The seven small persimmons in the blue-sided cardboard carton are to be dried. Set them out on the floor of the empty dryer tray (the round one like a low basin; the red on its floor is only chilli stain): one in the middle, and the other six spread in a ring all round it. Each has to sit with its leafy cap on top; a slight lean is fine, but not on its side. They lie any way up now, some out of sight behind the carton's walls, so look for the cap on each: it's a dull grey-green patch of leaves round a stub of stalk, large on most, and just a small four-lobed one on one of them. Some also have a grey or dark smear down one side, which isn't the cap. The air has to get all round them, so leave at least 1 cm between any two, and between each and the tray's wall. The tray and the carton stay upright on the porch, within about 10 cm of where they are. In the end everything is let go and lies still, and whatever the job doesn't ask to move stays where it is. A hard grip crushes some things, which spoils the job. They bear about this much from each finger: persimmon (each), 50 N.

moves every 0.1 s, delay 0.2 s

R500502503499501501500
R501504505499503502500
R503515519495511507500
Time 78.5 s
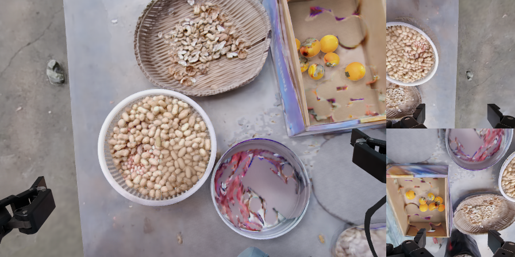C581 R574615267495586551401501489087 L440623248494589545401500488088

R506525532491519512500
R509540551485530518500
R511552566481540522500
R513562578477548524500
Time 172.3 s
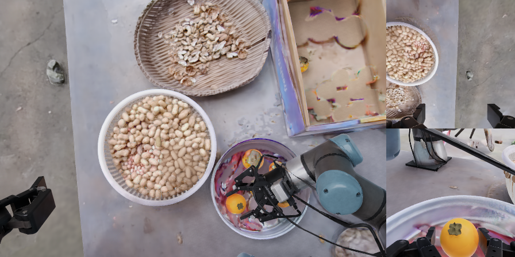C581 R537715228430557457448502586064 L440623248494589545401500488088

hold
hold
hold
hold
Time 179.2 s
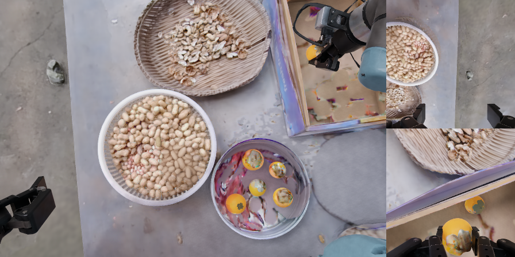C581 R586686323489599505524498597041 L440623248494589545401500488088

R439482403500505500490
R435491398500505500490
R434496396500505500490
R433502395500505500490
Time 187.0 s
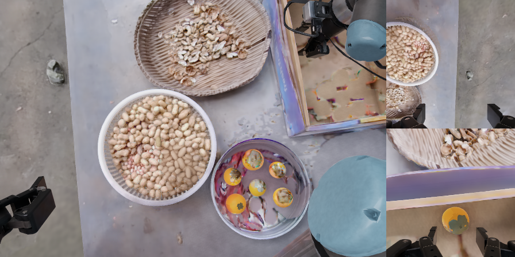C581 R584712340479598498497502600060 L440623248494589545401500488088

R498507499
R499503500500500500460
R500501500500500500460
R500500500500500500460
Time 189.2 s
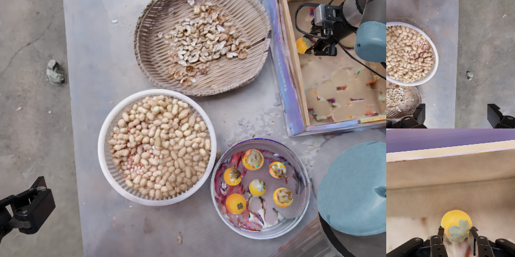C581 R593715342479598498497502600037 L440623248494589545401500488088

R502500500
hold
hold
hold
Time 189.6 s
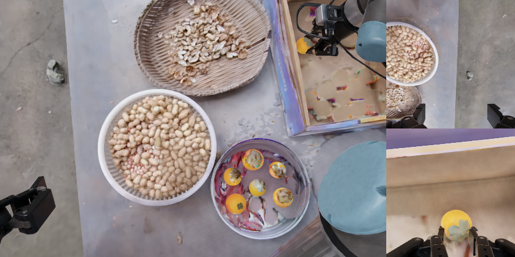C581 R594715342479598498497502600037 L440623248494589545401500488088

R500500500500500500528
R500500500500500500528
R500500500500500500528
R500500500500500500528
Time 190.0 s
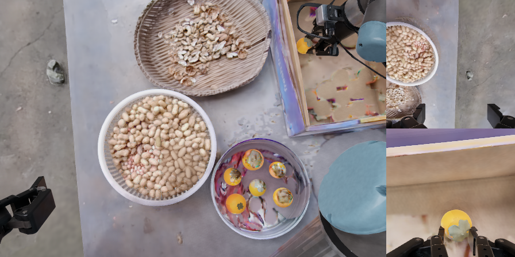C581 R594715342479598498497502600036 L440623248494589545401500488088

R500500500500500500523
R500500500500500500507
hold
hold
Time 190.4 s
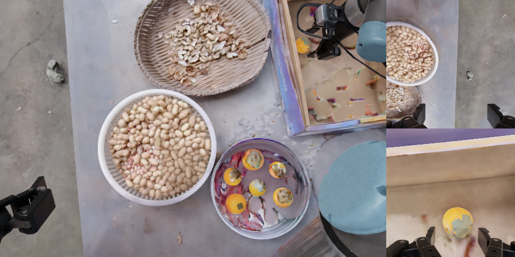C581 R594715342479598498497502600064 L440623248494589545401500488088

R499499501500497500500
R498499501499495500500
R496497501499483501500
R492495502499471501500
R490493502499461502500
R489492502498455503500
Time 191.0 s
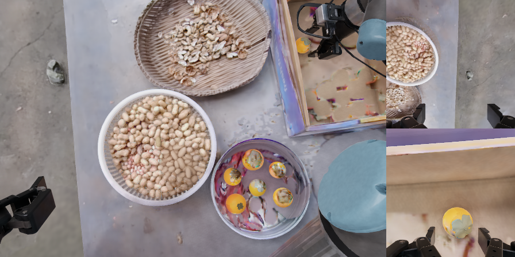C581 R594714342479598496489502599065 L440623248494589545401500488088

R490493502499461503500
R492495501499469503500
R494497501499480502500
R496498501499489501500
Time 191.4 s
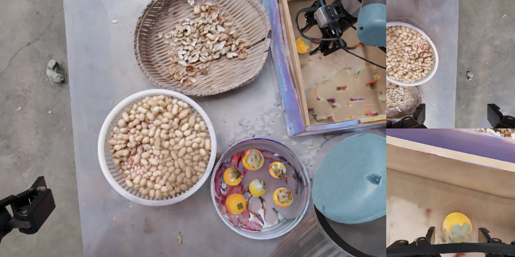C581 R591712342480597488456503590065 L440623248494589545401500488088

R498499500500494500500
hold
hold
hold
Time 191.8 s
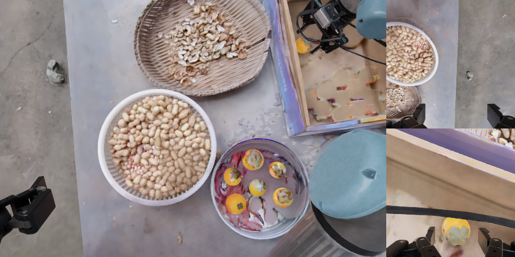C581 R591712342481597485448503585065 L440623248494589545401500488088

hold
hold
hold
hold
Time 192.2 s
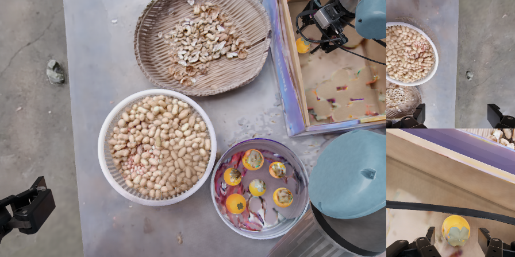C581 R591712342481597485447503585065 L440623248494589545401500488088

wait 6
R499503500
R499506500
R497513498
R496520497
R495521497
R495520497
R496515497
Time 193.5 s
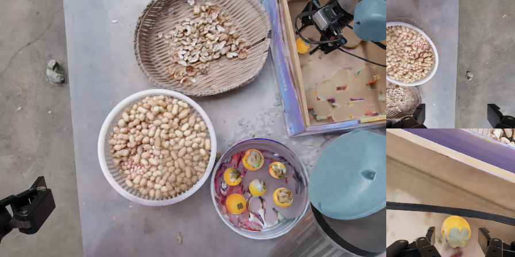C581 R590714342481597486448502585065 L440623248494589545401500488088

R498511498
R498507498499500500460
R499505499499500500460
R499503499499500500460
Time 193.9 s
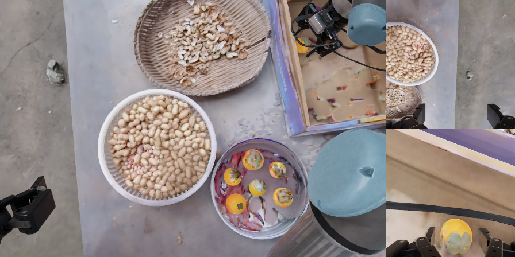C581 R590717342481597486448502585065 L440623248494589545401500488088

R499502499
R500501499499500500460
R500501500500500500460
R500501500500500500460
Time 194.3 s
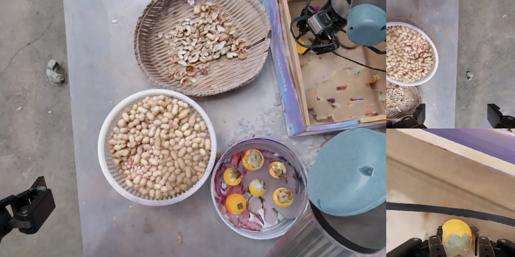C581 R589717341481597485448503585041 L440623248494589545401500488088

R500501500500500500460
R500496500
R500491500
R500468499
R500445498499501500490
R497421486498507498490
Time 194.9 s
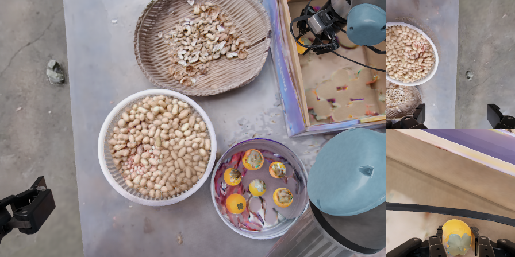C581 R589717341481597485448503585041 L440623248494589545401500488088

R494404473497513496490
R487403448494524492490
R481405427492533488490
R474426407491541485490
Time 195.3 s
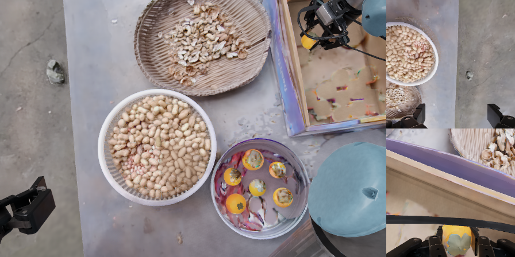C581 R588698338482597484454506589041 L440623248494589545401500488088

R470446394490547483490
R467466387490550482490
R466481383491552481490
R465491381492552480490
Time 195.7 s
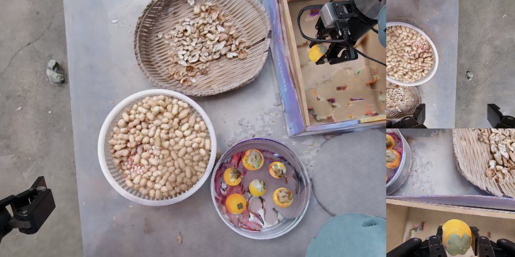C581 R582681315488598482488517598041 L440623248494589545401500488088

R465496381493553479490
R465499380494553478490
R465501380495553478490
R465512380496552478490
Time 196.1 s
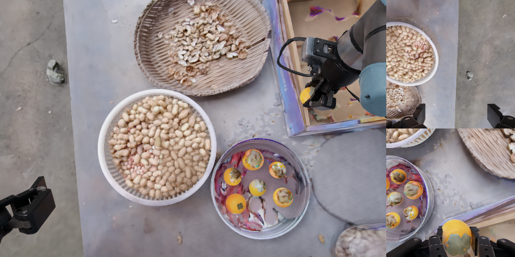C581 R573678287496597478534522591041 L440623248494589545401500488088

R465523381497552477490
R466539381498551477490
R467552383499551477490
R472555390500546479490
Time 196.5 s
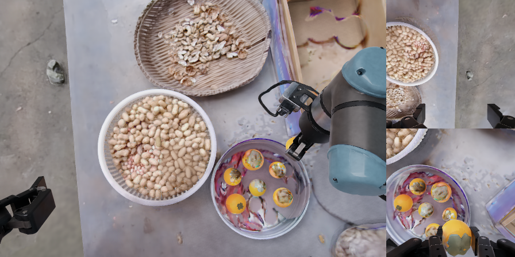C581 R565681258504597475573515566041 L440623248494589545401500488088

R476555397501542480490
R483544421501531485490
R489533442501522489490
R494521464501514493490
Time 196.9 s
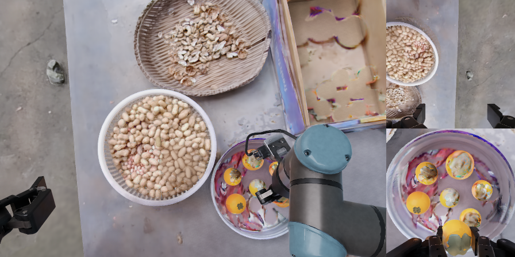C581 R558694232510595472594500534041 L440623248494589545401500488088

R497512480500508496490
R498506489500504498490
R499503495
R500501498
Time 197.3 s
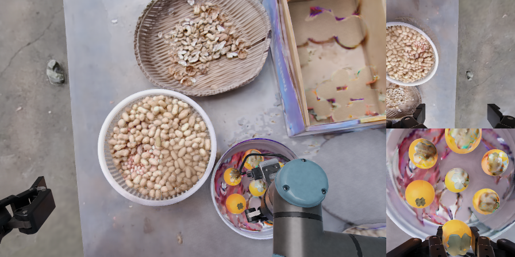C581 R556699224512595471597495523041 L440623248494589545401500488088

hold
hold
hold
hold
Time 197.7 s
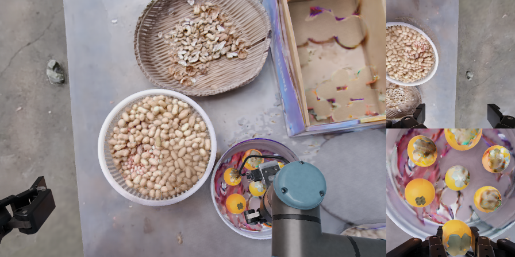C581 R556699223513595471597494522041 L440623248494589545401500488088

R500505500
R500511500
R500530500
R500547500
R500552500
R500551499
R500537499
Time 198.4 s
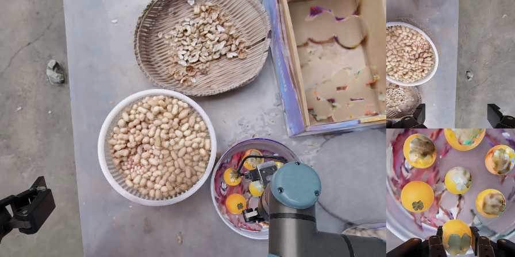C581 R556707223513595471597494522041 L440623248494589545401500488088

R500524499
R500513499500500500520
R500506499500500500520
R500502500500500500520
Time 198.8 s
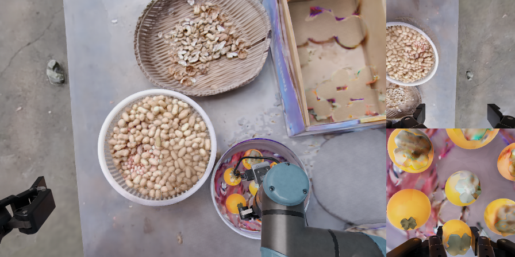C581 R556716223513595471597494522041 L440623248494589545401500488088

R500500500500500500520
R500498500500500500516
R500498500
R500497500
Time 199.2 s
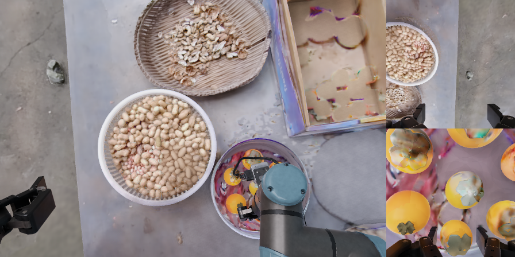C581 R556717223513595471597494522060 L440623248494589545401500488088

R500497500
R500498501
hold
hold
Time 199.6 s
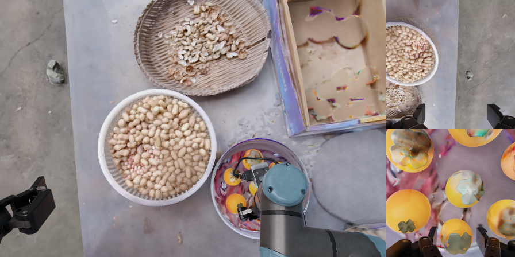C581 R556716223513595471597494522060 L440623248494589545401500488088

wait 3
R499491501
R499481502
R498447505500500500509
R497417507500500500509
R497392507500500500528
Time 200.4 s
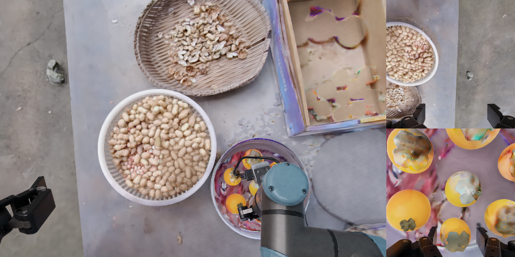C581 R556713224513595471597494522060 L440623248494589545401500488088

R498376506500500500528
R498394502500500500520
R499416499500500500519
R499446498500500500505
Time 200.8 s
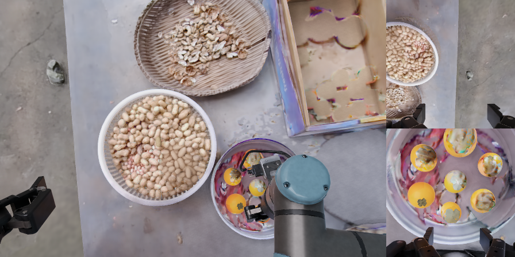C581 R556688226513595471597494522082 L440623248494589545401500488088

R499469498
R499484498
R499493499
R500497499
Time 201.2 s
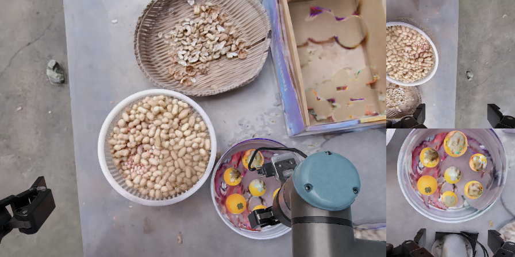C581 R556675226513595471597494522087 L440623248494589545401500488088

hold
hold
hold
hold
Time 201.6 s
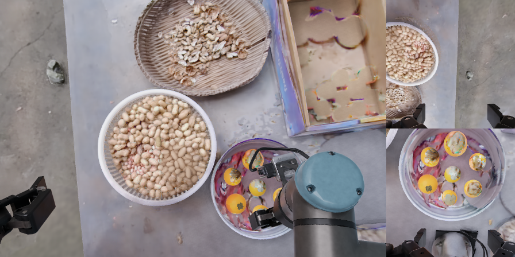C581 R555674226513595471597494522087 L440623248494589545401500488088

hold
hold
hold
hold
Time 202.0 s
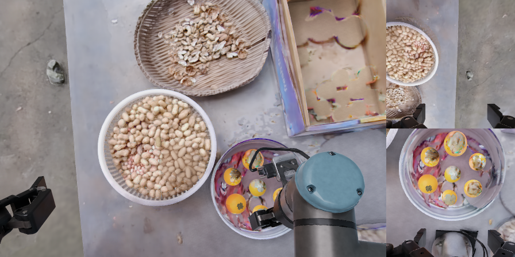C581 R556674226513595471597494522087 L440623248494589545401500488088

hold
hold
hold
hold
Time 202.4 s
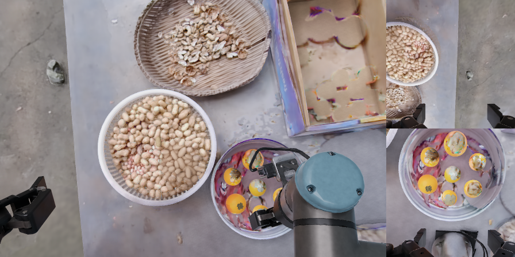C581 R556674226513595471597494522087 L440623248494589545401500488088

hold
hold
hold
hold
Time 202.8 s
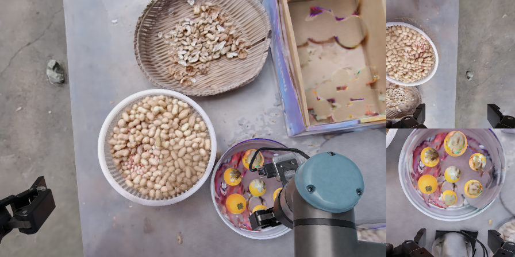C581 R556674226513595471597494522087 L440623248494589545401500488088

done
